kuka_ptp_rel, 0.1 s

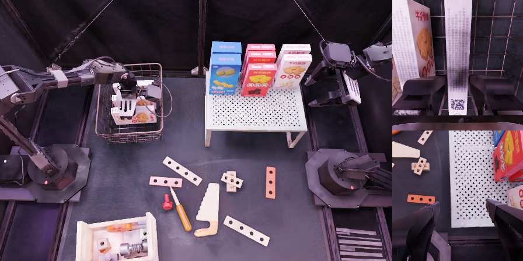R joints -71 -41 25 36 90 -68, 136 -293 328, 1 62 -78, 100 1 1, 56. L joints 43 4 31 2 57 36, 218 249 64, -1 2 -100, -100 -9 1, 21. Camera -293 8 957, 44 0 -90, 2 -100 1

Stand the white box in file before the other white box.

R: PTP_REL {A1 -0.14, A2 -0.28, A3 0.34, A4 0.46, A5 -0.01, A6 -0.08}
R: GRIP(57.0)
L: GRIP(0.0)
